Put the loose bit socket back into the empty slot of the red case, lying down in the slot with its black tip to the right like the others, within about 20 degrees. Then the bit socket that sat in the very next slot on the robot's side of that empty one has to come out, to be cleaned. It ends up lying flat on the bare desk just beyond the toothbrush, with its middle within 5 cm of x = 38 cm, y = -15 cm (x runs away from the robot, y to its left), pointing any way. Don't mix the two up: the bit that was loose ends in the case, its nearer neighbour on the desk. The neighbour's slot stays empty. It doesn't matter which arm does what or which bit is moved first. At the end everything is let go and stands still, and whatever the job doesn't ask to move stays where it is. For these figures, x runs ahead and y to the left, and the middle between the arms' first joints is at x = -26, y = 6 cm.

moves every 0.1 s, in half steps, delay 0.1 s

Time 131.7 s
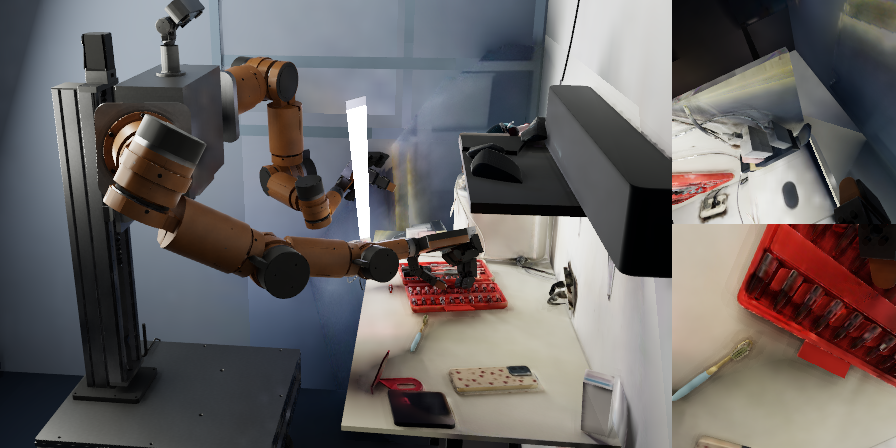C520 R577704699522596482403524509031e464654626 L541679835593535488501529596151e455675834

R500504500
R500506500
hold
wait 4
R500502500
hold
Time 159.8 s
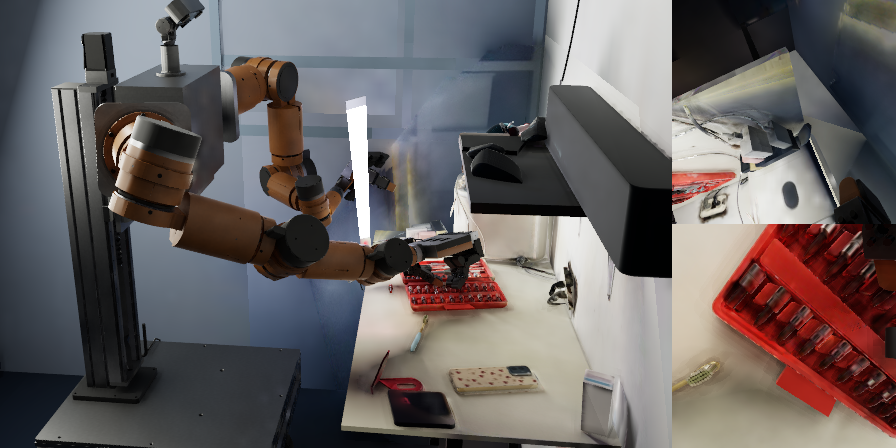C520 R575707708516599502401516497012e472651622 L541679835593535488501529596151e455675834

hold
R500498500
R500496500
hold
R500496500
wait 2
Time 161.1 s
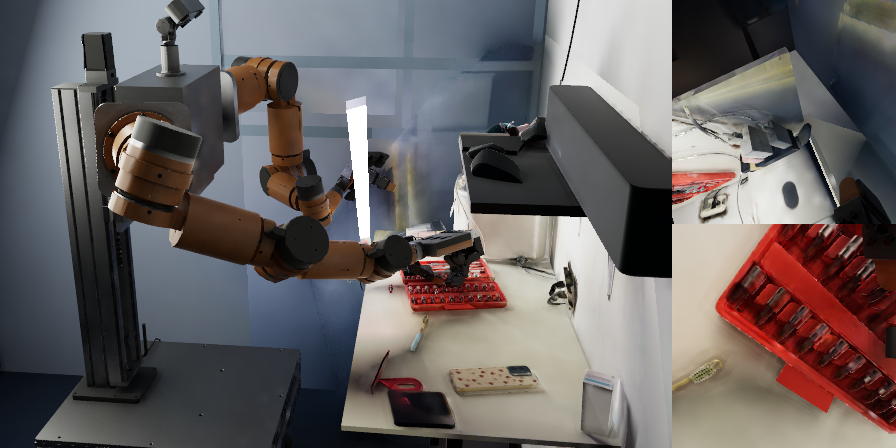C520 R575705708516599502401516497012e472652621 L541679835593535488501529596151e455675834

hold
hold
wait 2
R498490500498502502520
R496480498496504504520
R488480501498502502505
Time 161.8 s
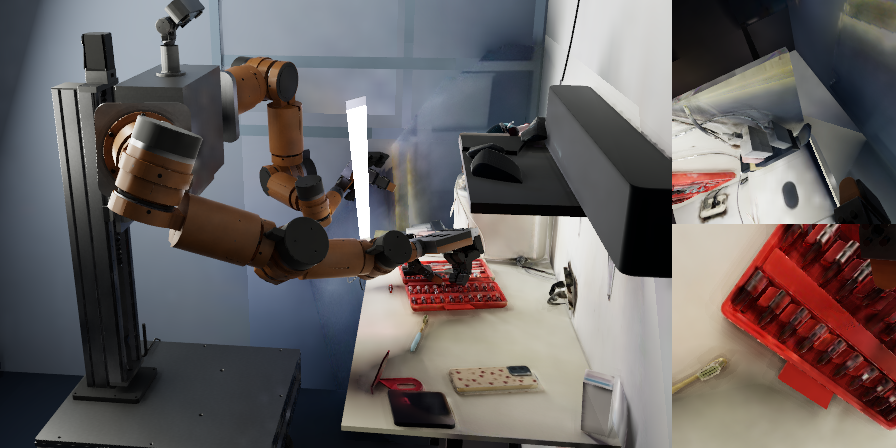C520 R575704708514599501401514498029e472653620 L541679835593535488501529596151e455675834

R480490500
R488498499
hold
hold
hold
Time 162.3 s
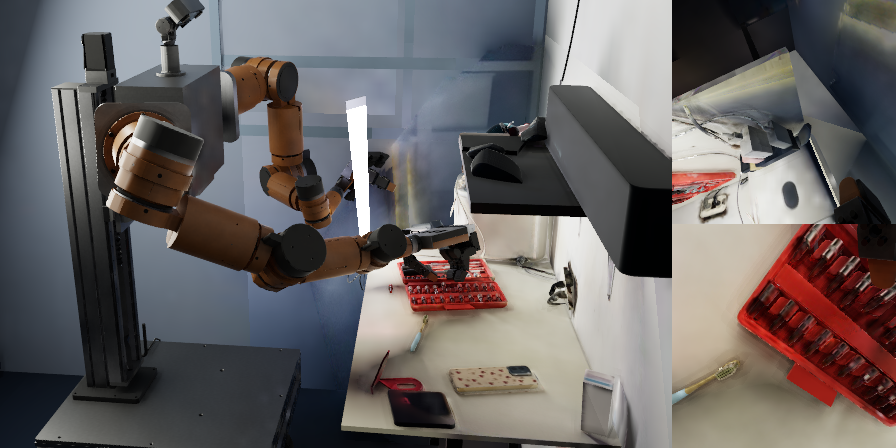C520 R572702707514599500401514499032e471655617 L541679835593535488501529596151e455675834

hold
R510506501502500502500
R520514502507498505500
R514514500
R508512497
R502510500
R500506500
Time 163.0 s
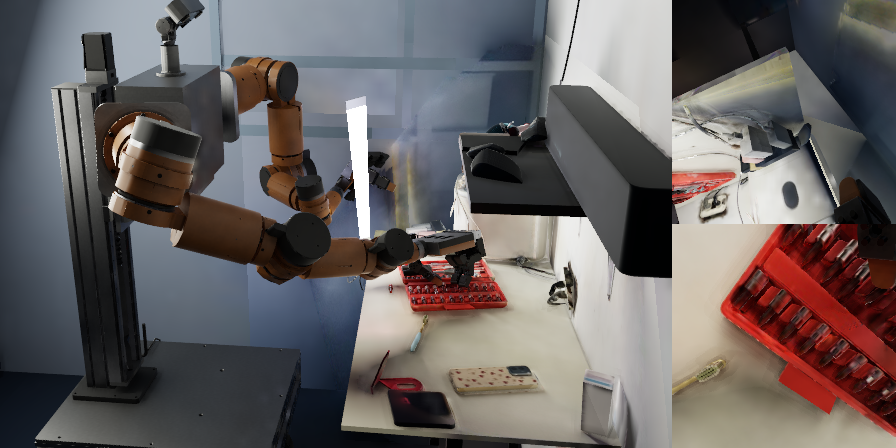C520 R575705707511599504401511498032e474651620 L541679835593535488501529596151e455675834

hold
hold
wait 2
R500502500
R500504500
hold
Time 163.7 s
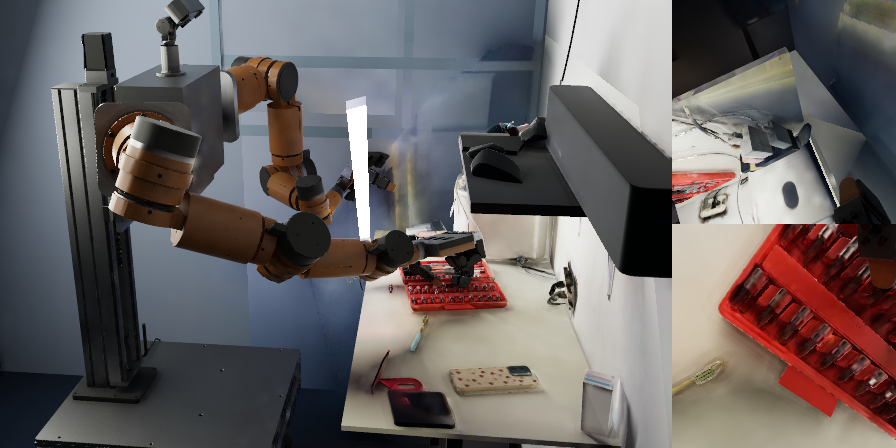C520 R575706707511599503401511498032e473651620 L541679835593535488501529596151e455675834

hold
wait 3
R500502500
hold
hold
hold
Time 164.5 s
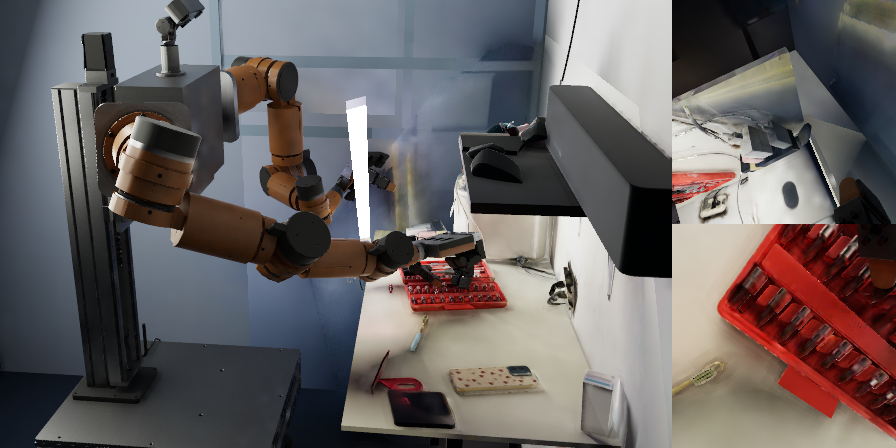C520 R575706707511599503401512498032e473651621 L541679835593535488501529596151e455675834

hold
R502500502
R504500502
R502500500
hold
hold
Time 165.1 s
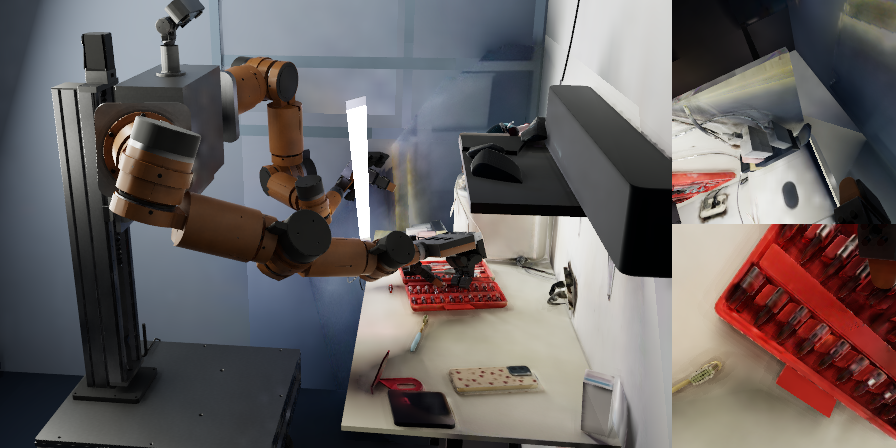C520 R576706708511599504401511498032e474650622 L541679835593535488501529596151e455675834

hold
R500502500
R502502500
hold
hold
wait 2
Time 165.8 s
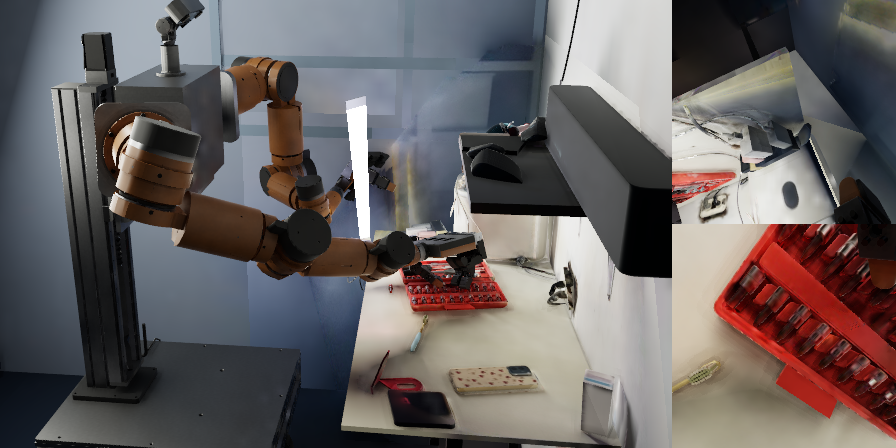C520 R576707708511599504401511498032e474650622 L541679835593535488501529596151e455675834

hold
R502502500
hold
hold
hold
hold
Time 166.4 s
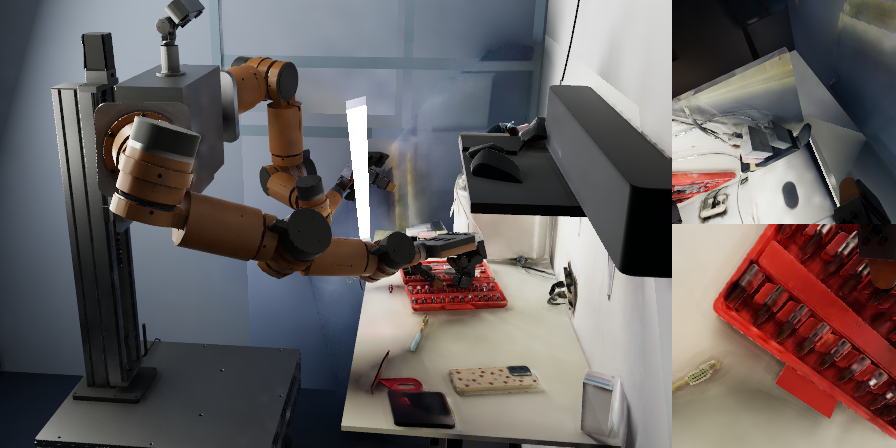C520 R576707708511599504401512498032e474650622 L541679835593535488501529596151e455675834

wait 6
R500500500498502498494
R496500500494502499494
R496502500
hold
hold
hold
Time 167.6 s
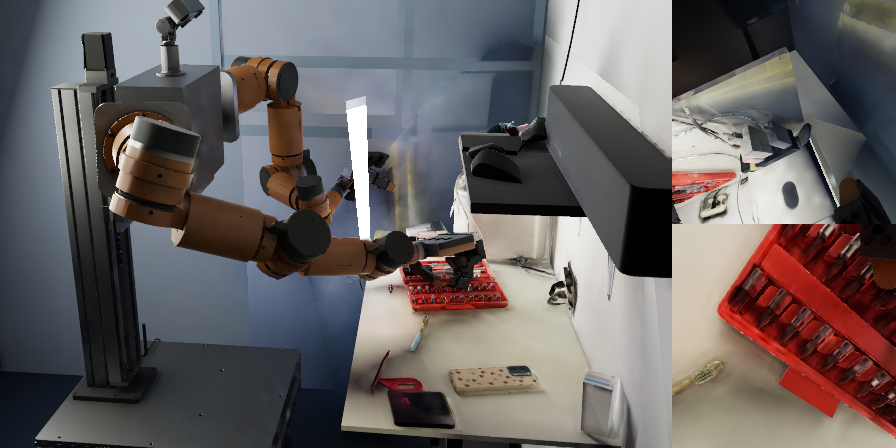C520 R576707707512599501401512499026e474650622 L541679835593535488501529596151e455675834

hold
R500500500499500506500
R500502500499500512500
hold
hold
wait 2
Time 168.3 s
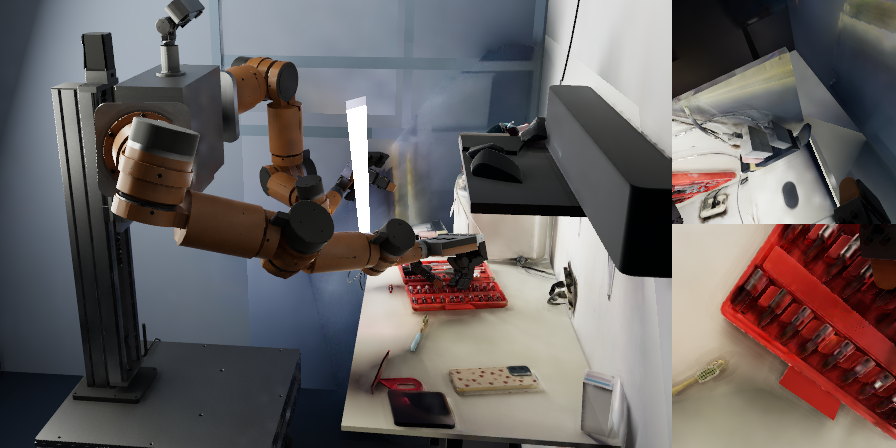C520 R576707707507600500400507499026e476649621 L541679835593535488501529596151e455675834

R500498504501490494500
R499496508505480487500
R500500502501488494500
hold
hold
hold
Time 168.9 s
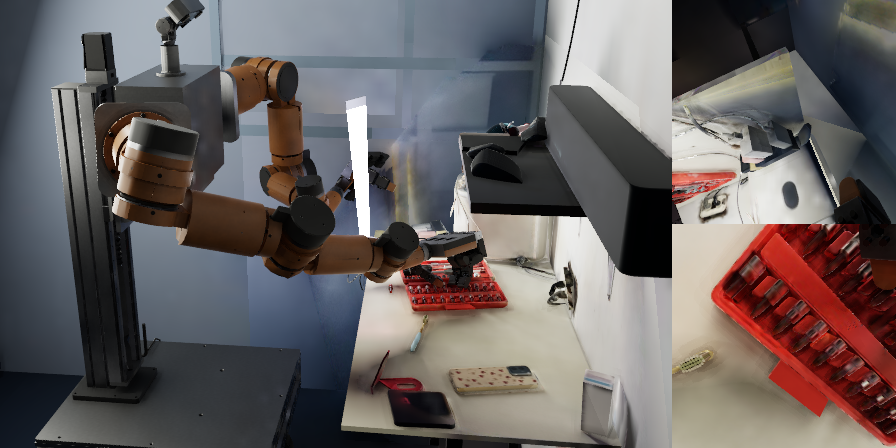C520 R576707708511599503401511490026e477648621 L541679835593535488501529596151e455675834

hold
hold
hold
R500504498500500500494
R498506498500500500494
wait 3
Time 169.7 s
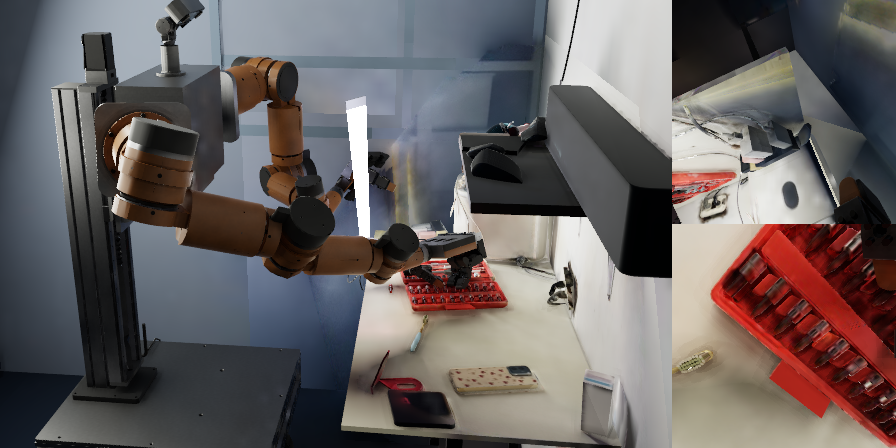C520 R576707708512599503401512490020e477648621 L541679835593535488501529596151e455675834

hold
R502500500500500500494
R502500500500500500494
hold
hold
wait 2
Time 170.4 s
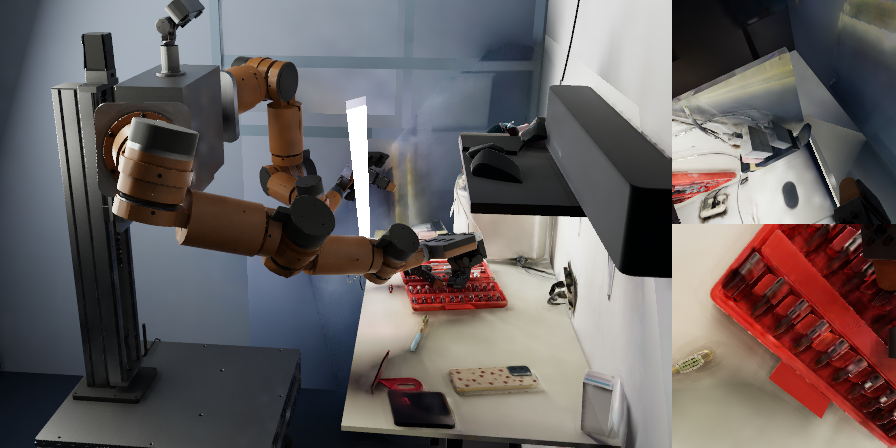C520 R576708708511599503401512490015e477648621 L541679835593535488501529596151e455675834

R500498500
hold
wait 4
R500498500
hold
hold
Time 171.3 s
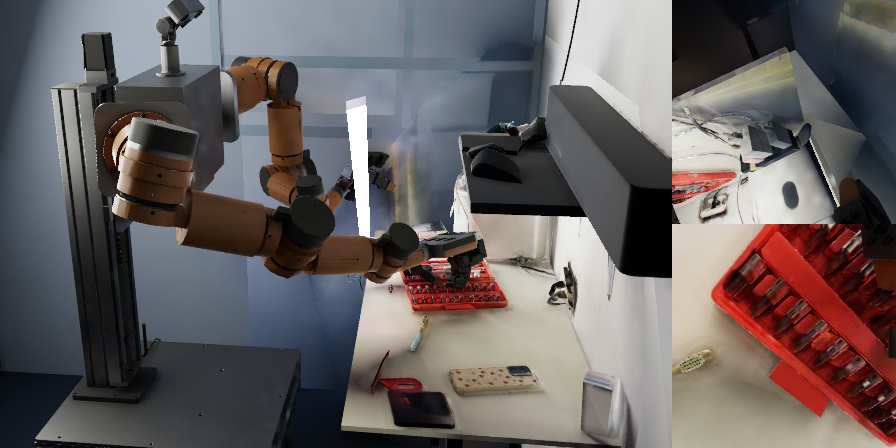C520 R576707708511599503401512490015e477648621 L541679835593535488501529596151e455675834

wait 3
R500496498500506502511
R497492494500512504511
R495496494502512504500
R497502494502512504500
R498504498502508504500
